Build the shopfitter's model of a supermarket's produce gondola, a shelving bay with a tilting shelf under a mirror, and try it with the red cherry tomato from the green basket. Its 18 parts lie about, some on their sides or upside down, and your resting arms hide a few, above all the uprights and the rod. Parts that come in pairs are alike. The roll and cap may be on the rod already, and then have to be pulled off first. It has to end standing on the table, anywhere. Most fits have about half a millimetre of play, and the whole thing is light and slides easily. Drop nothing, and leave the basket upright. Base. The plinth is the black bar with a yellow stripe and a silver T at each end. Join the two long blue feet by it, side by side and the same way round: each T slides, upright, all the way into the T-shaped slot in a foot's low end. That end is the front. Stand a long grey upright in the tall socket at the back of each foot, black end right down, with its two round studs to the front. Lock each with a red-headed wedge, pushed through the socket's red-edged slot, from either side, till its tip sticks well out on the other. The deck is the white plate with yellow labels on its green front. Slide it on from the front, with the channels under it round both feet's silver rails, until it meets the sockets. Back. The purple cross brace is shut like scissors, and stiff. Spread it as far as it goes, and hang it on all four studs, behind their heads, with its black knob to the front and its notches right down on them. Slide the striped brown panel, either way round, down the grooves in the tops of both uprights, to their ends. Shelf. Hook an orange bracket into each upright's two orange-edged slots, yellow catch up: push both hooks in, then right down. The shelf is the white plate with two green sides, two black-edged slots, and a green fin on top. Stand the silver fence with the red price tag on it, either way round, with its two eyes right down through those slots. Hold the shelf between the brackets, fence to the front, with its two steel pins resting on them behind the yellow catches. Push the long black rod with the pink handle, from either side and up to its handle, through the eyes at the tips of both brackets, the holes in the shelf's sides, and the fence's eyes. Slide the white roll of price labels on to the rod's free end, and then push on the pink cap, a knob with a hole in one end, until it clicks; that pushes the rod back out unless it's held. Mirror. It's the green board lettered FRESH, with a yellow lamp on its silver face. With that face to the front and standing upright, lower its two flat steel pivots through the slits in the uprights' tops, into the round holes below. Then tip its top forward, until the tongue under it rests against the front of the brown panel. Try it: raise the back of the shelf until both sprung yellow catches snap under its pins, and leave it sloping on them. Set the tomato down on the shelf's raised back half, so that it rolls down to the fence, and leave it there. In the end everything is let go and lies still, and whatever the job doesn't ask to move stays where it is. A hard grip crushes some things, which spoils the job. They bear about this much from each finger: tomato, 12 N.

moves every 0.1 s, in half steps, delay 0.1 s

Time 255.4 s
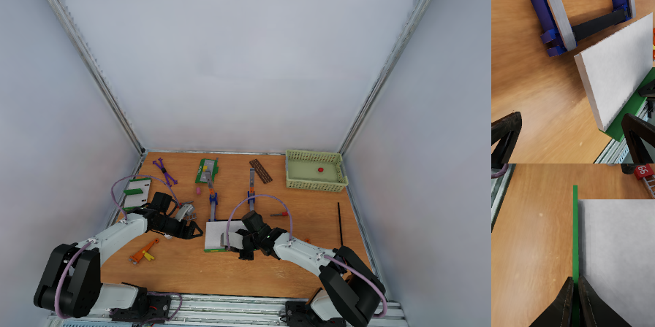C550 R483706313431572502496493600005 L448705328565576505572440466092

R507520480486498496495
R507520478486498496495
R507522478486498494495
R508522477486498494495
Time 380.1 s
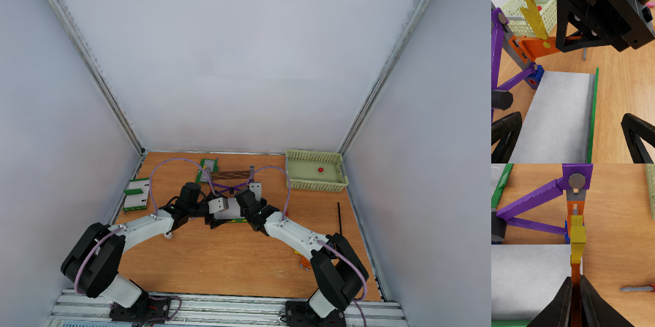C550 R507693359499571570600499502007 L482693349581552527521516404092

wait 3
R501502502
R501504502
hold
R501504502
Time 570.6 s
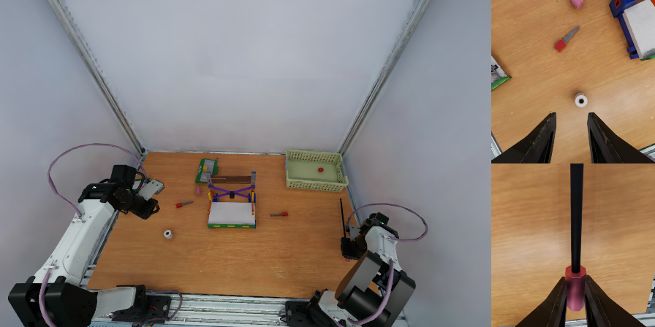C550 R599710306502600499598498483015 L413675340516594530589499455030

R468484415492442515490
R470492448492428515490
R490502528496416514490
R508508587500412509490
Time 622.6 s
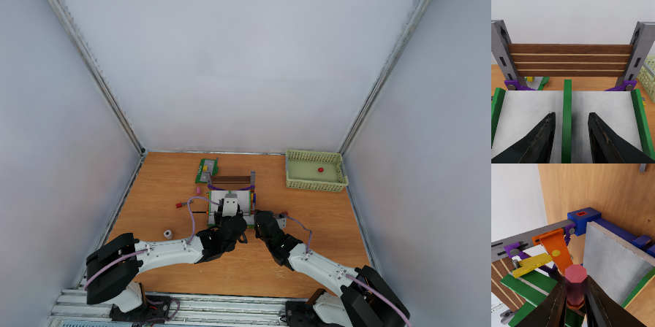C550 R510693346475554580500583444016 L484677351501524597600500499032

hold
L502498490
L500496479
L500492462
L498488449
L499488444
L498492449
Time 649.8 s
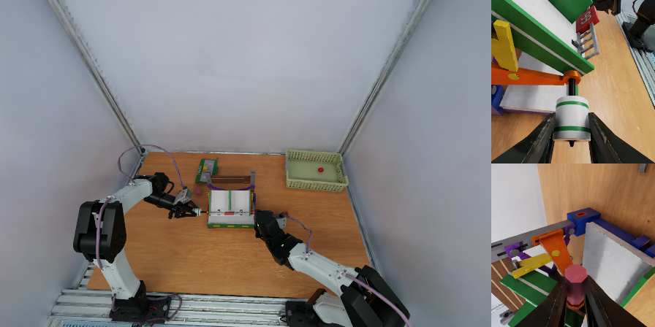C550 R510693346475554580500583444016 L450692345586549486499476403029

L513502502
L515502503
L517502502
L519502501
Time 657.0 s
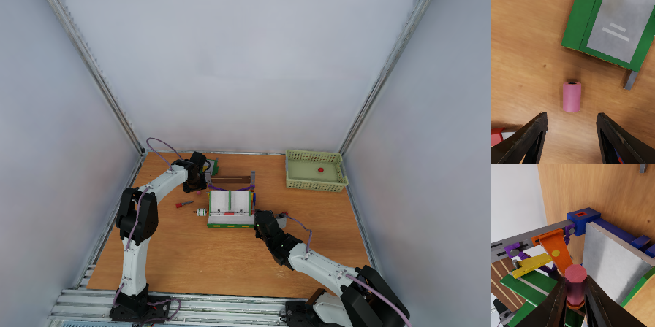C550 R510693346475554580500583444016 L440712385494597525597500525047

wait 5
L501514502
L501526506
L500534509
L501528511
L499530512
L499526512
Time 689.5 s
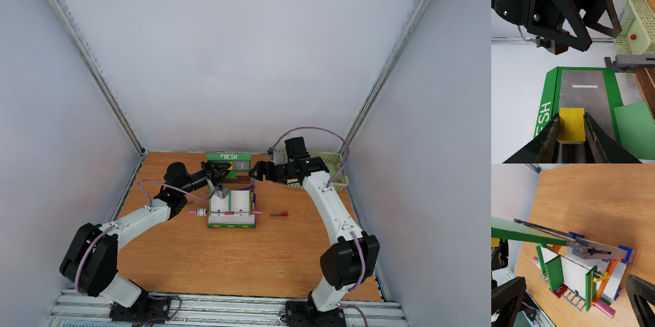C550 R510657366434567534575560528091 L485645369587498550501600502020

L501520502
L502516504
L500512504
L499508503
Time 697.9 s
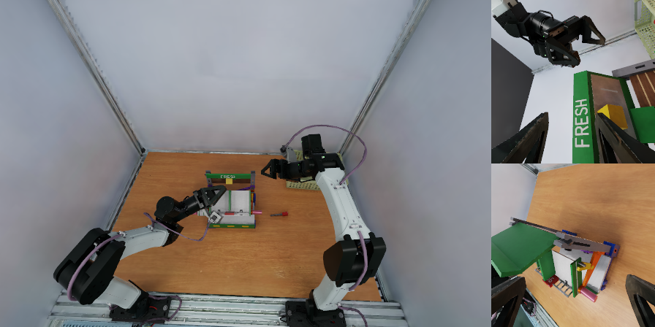C550 R522655366434567533575560527091 L481650349588477542501589545044

L440482494449488489500
L427484496441482486500
L416504491427478482500
L411520486417476481500
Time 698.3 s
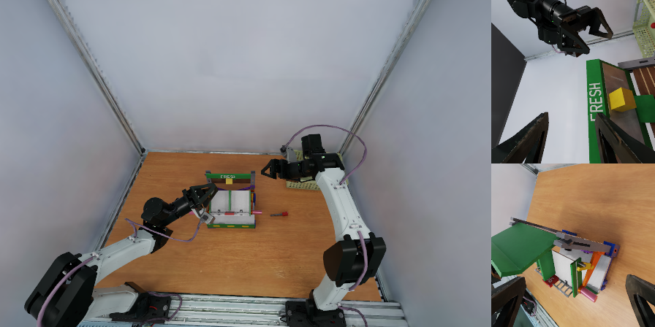C550 R522655366434567533575560528091 L473644346584480550504595531044

L402540478408472477500
L396558472402470473500
L405588496394470480500
L417612526390472489500
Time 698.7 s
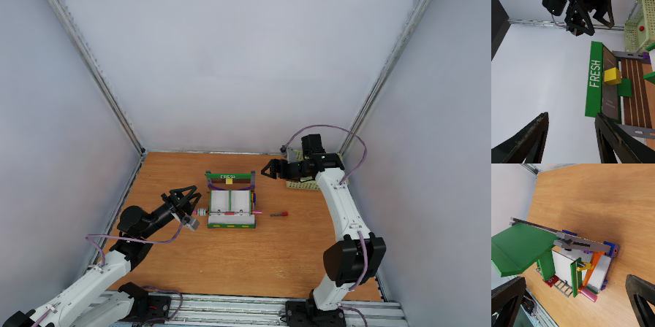C550 R522655366434567533575560528091 L456642339574491567516599495044

L430638576385478498500
L439646606385486505500
L436638609390496498500
L433630599395502490500
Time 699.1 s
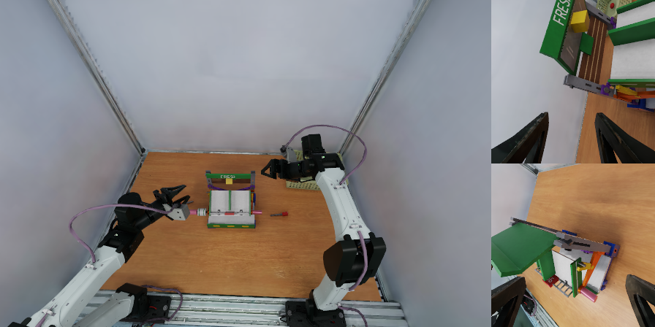C550 R522655366434567533575560528091 L445660353563526573518587453044

L424622575401502476500
L420604559408502468500
L419608532415496468500
L421618508417492472500
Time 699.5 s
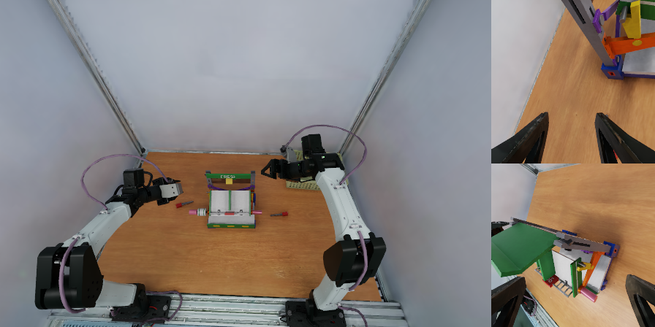C550 R522655366434567533575560528091 L427684371561558554530546417044

L429628474422490481500
L434628458425490488500
L458606459442494493500
L476588468457498496500
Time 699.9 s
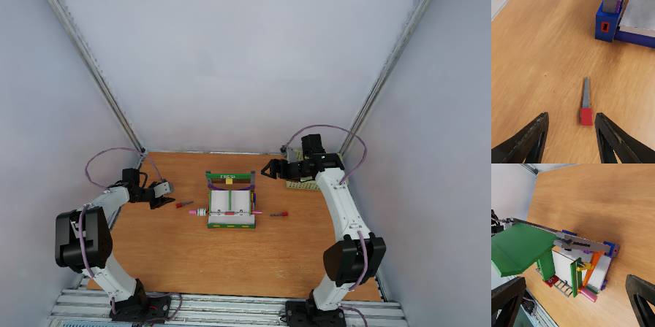C550 R522655366434567533575560528091 L416704369560571536538514409044

L494554480476500497500
L502530495489502497500
L502510504
L503502505
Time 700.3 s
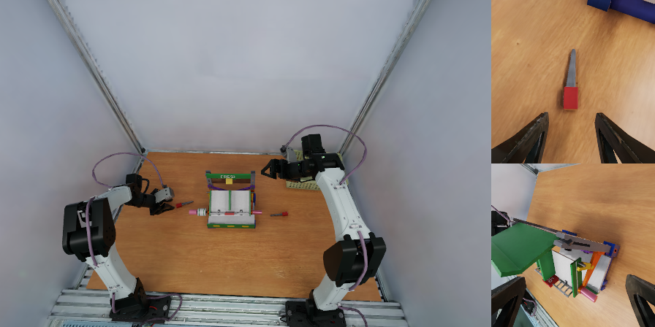C550 R522655366434567533575560528091 L414714365560576526539500408044

L505498504
L503496505
L503496505
L503496505
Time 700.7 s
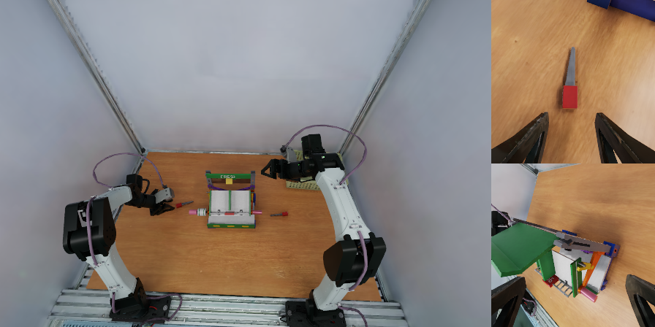C550 R522655366434567533575560528091 L414715365560576525539500408044

L505494504
L504494500
L504492500
L504494498
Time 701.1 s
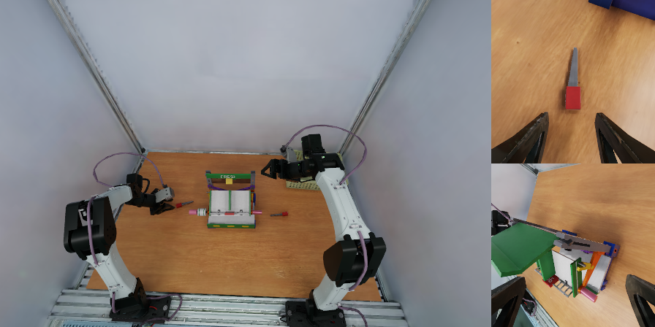C550 R522655366434567533575560528091 L414715366560576525539500408044

L504496498
hold
hold
hold
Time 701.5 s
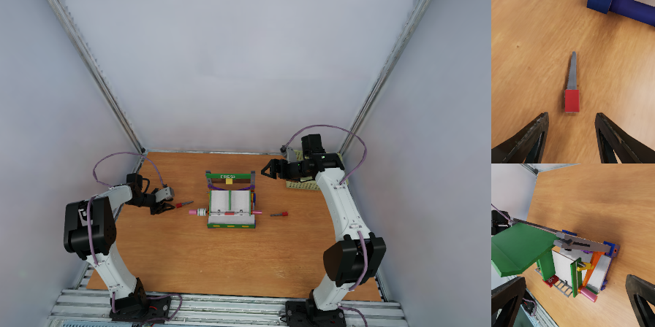C550 R522655366434567533575560527091 L415714366561575525538500408044

hold
L508512502
L514522506
L518528508
L517526507
L519526506
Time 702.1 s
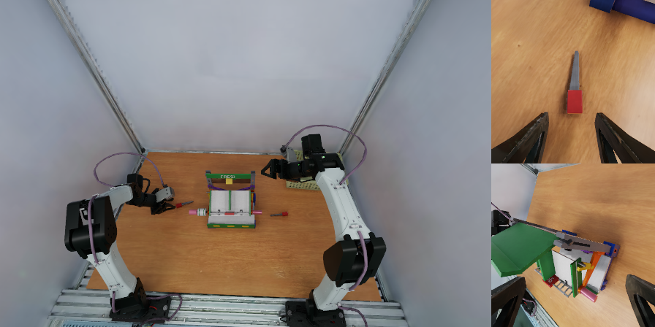C550 R522655366434567533575560527091 L415715367561575526539500408044

L520524503
L522528502
L521530500
L521530500
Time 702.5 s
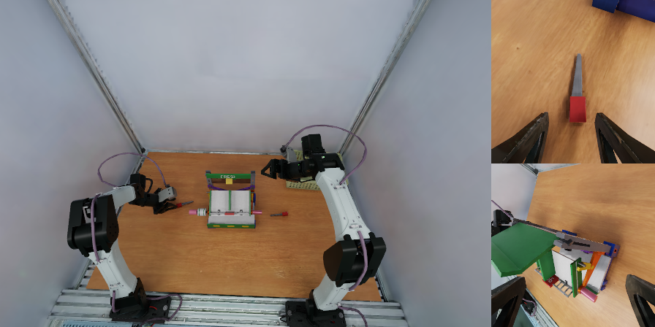C550 R522655366434567533575560528091 L417717368562574526539501408044

L519528501
L515524499
L512520496
L509516495
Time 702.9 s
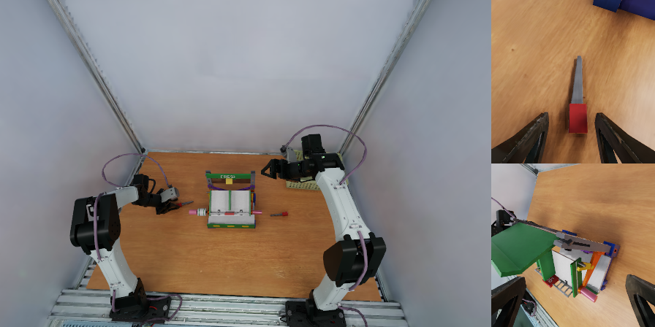C550 R522655366434567533575560527091 L418719369562574526539500408044

L506514494
L508514494
L506514494
L503510496
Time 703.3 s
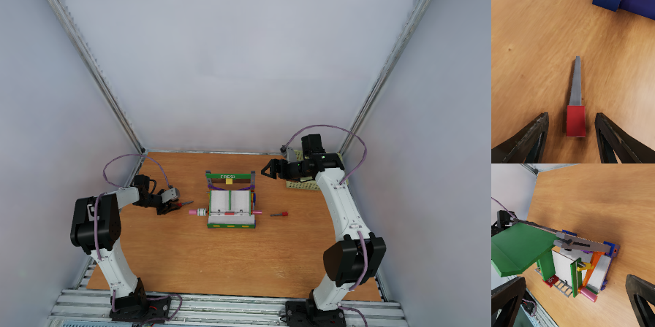C550 R522655366434567533575560527091 L419720368562574526539500408044

L498506501
L496504500
L496502500
hold
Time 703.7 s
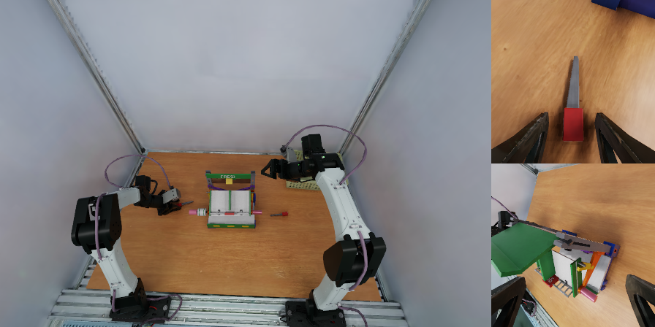C550 R522655366434567533575560527091 L420721368562574526539500408044

hold
hold
hold
L502500499
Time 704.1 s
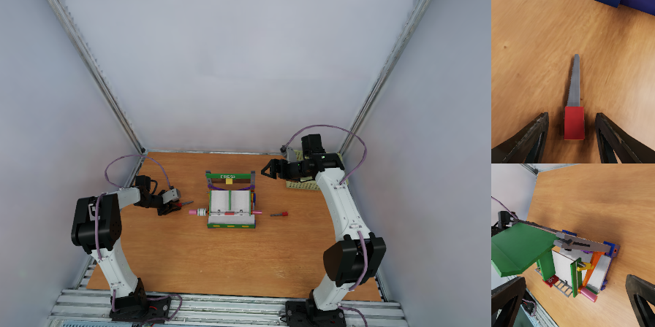C550 R522655366434567533575560527091 L419721368561575526539500408044

L504500498
L504500498
L504500498
L504500500
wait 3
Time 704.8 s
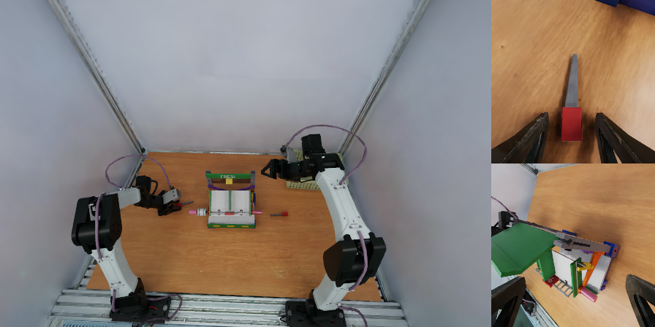C550 R522655366434567533575560527091 L420721368561575525539499408044

hold
hold
L500498500502500499460
L500498500502500499460
L500498500502500499471
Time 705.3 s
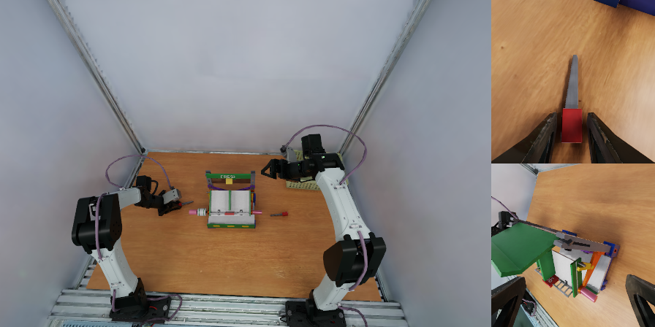C550 R522655366434567533575560527091 L420721368561575526539500408016

L499498498500500500485
L499498498500500500485
L499500498500500500485
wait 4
R517498498499506494500 L501486497
R533496498495514487500 L501474497
R575488487489530472460 L501454497
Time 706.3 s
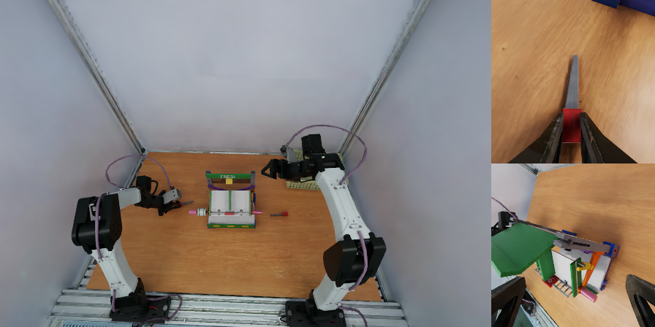C550 R522655366435568534576559527091 L420721368561575526539500408016

R610480477485544458460 L500436500
R635476455481554447460 L498426505
R643474432477558440479 L498426513
R575470412487536446484 L507422512515504499490
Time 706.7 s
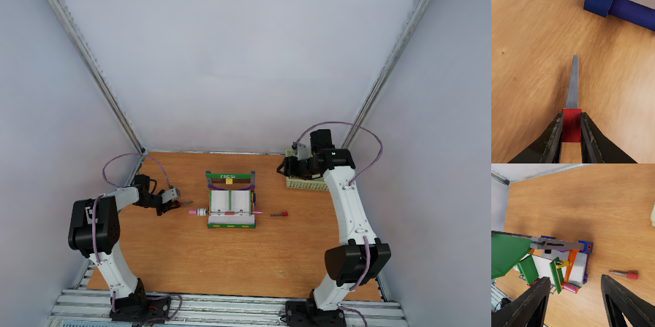C550 R536651366454579542588546510042 L420716366561575524539498408016

R513466405500514453495 L517420507524508498490
R437466395513486466500 L528386505546516496490
R389470394523468474500 L539358502562526494490
R381480391526462481500 L542330502581536491490
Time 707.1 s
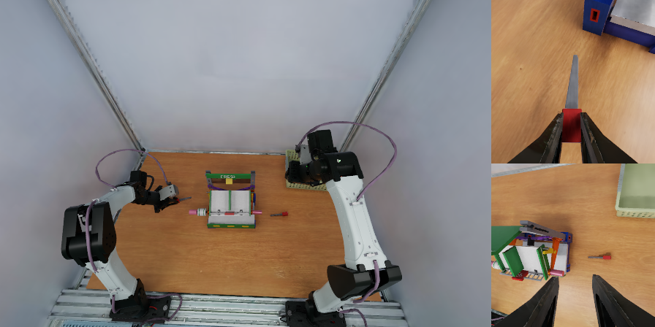C550 R535644353472584546596527508032 L421706366561573530537507407016

R383480399534460487500 L541310505591544488490
R393478398537460494500 L537306494596548489490
R398476394540458499500 L536308483597550491490
R411474384543458504500 L534312466599548495490
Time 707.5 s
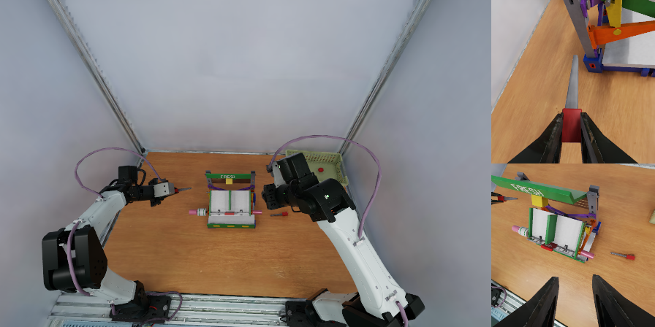C550 R514640333462579549590520538032 L427681365569557544522542412016

R418474376544456510500 L531312452600548496490
R434478377541458517500 L530320437601546498490
R443482381539460522500 L530326425600546501490
R452496428530474518500 L530340411599546503490
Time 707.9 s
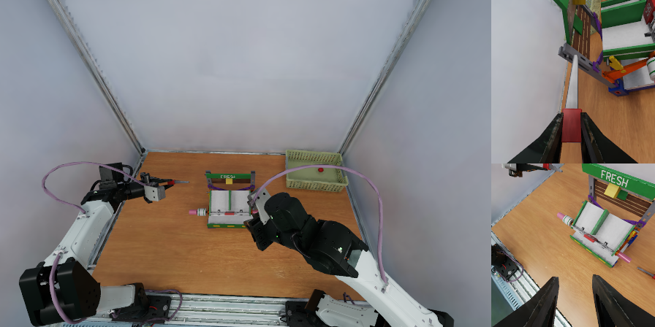C550 R500635310443566549573515566032 L431656358579535550506577437017

R454508470522486515500 L529348403599546506490
R461514512514500509500 L541378403590544506490
R464524526508504502500 L552406406581542507490
R475518520505504502500 L585462430551536502490
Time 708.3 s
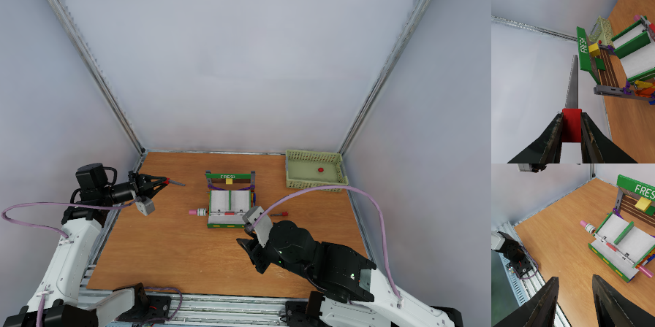C550 R495635301432555548564514576032 L435635345588516546495597477017

R483514516 L615508452526534497490
R490514512 L639536462504528491490
R494512510 L639542471492518484490
R496514509 L630528460487510475490
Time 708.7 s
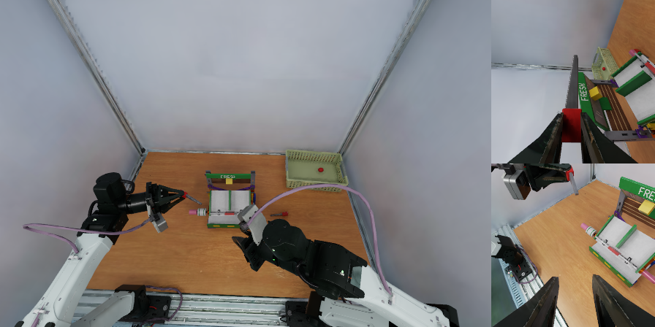C550 R493635303431554548564514576032 L458641332597511524492599487017

R498514508 L625508445487506466490
R498514508 L604486431485504460490
R498508505 L587470426483504455490
R499502503 L555456446486498457490
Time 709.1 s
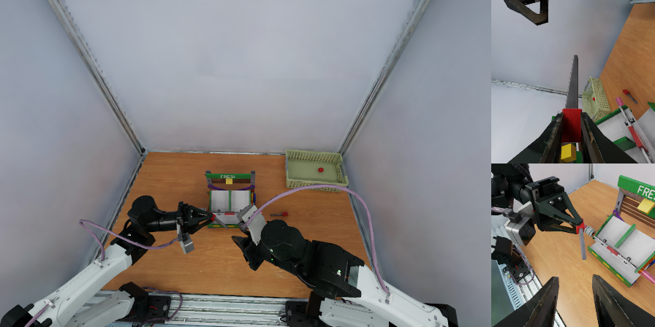C550 R493637303432555549565513575032 L475649318599505512498597475017

L533450464491496462490
L511448492496492471490
L501450506501490477490
L498456513503490485490
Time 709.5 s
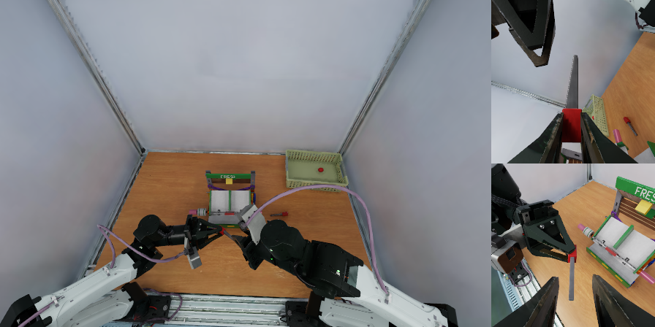C550 R493637304433554550566512574032 L482648310599493509510594468017

L498466513505492488490
L498472513504492491490
L499474512504494491490
L498478510503494494490
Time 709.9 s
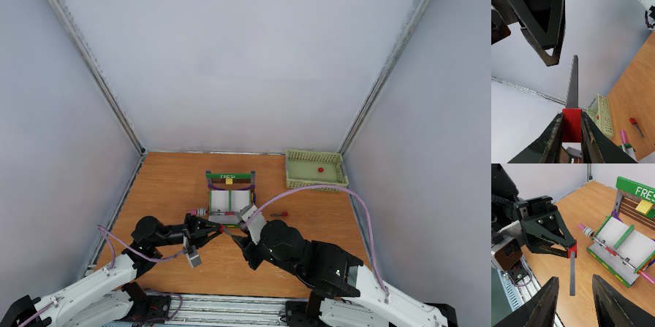C550 R492637304433554550566512575032 L481646311599490511513594468017

L499482507503496494490
L500488504
L502490504
L503494501
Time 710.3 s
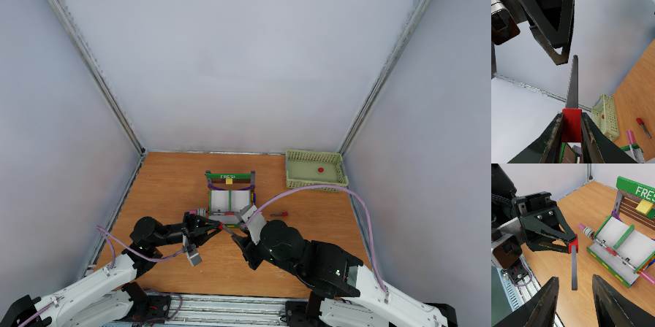C550 R492637304433554550565512575032 L481644312598487513516594470017

hold
L502496499
L501496497
L501496497
L502496499
hold
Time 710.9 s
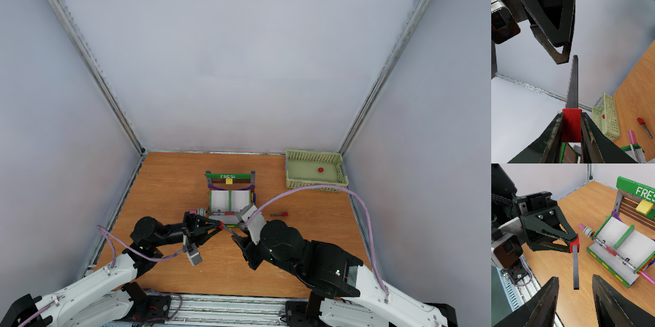C550 R492637304433554550565512575032 L481644312598487513516594470017

hold
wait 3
R489510508
R481516515
R474522519499498498500
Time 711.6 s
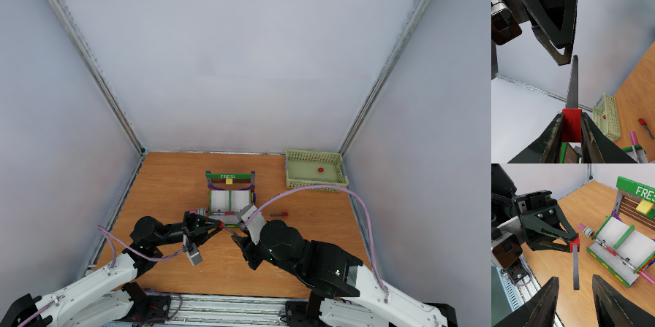C550 R492637304433555550565512575032 L481644312598487513517594470017

R477514517
R477508517
R480506518
R484500517502500508500
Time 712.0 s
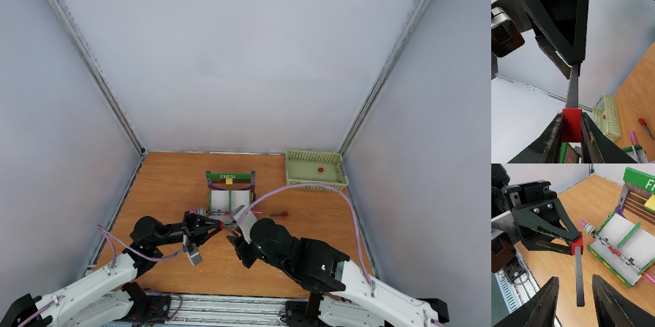C550 R489641305434557549565510575032 L481644312598487513517594470017

R483502518501500506500
R483504518
R483504518
R486502516
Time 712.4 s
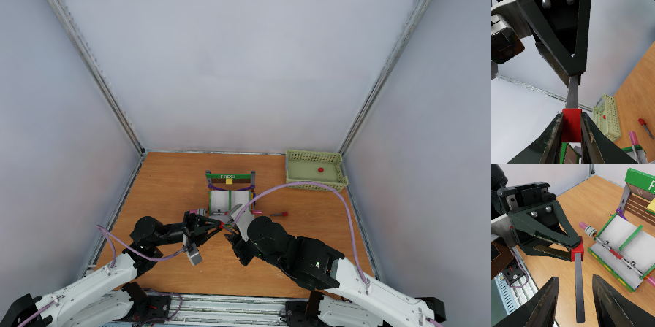C550 R487642307434557549565511576032 L481644312598487513517594470017

R489500513
R492496511
R496496509
R498496508
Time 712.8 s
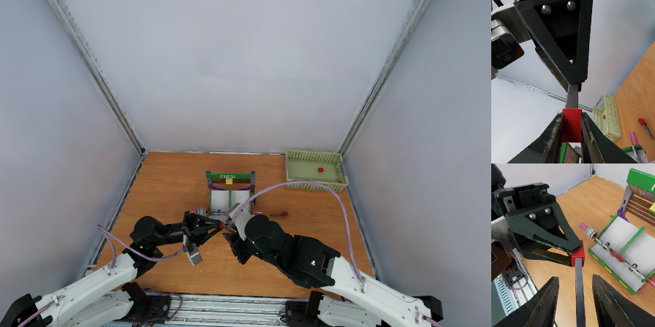C550 R486643308433557549564511576032 L481644312598487513517594470017

R498498508
R498498508
R497498506
R497496504
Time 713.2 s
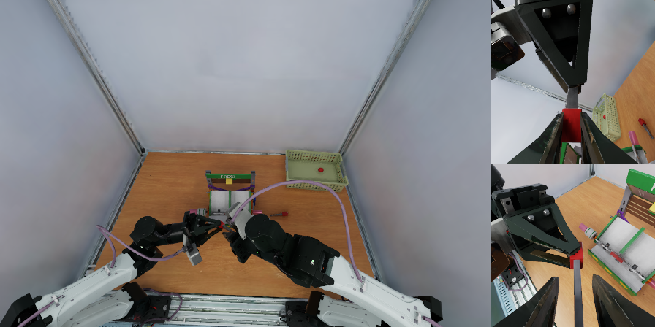C550 R486643308433556549565511575032 L481644312598487513517594470017

R498496501
hold
hold
hold
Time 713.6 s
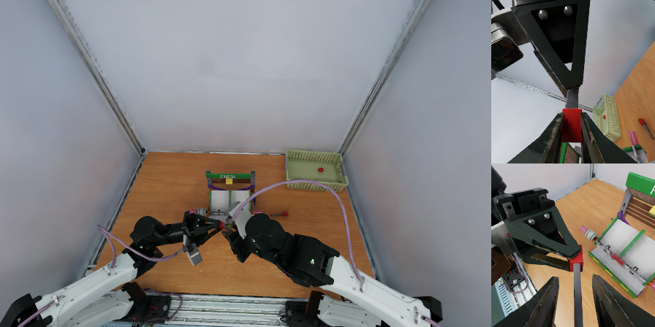C550 R485642309432555549564512576032 L481644312598487513517594470017

hold
R502502499500498500468
R502502499500498500468
R502500499500500500482
R499498498500498500495
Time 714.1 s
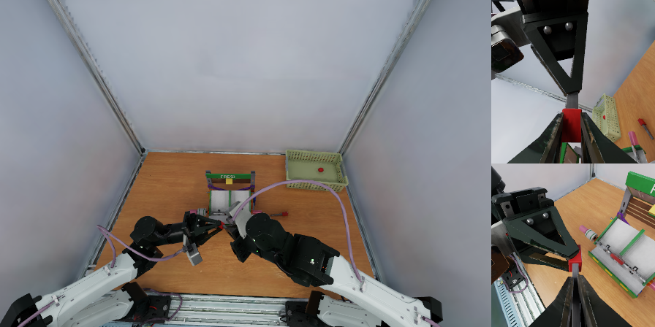C550 R485643309432555549564512576005 L481644312598487513516594470017

R499498498500500500495
R500498500500500500495
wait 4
L500500500500500500518
L500500500500500500518
L498500501500500500517
hold
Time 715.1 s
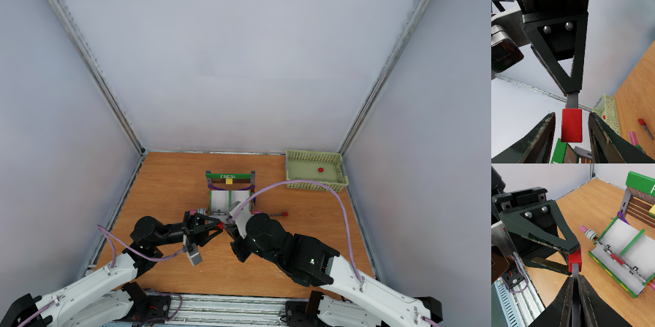C550 R485643309432555549564512576006 L481644312598487513516594470033

hold
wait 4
L478504496
L455506492
L436510491
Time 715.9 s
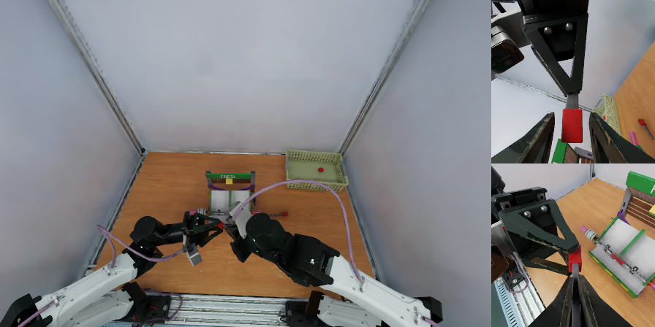C550 R485643309432555549564512576006 L481643312598486513517594471033

L428522489
L451524490491504505500
L477526492489506506500
L496524493488506504500
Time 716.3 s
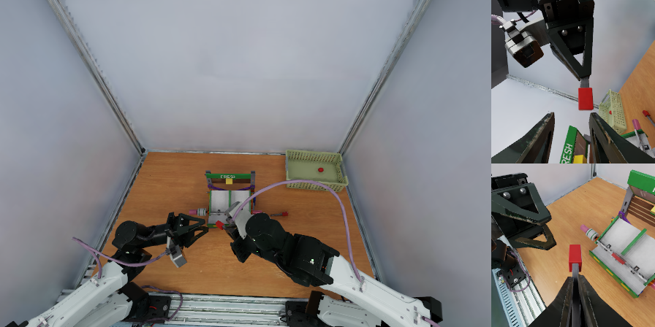C550 R485643309432556548564512576006 L470641310598484512519595477034

R500496500 L502528499487504505500
R500496500 L500528504487500505500
R501496502 L500528504488500504500
R501496502 L500524504488500504500
